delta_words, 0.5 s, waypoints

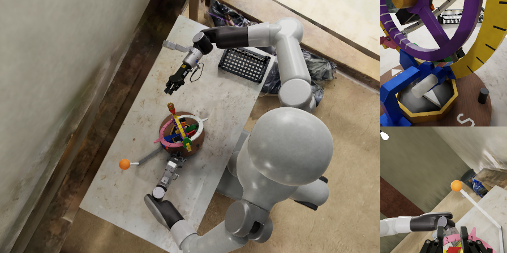R -90 1065 296, -57 -2 -82, -58 71 39, 23. L -61 1389 36, 38 50 78, 90 -1 -43, 15. Camera 1434, 0 99 13, 100 0 0

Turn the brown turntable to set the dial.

R right 0 tipaway 0 open 1 L left 13 away 4 cw 3 tipleft 1 close 15
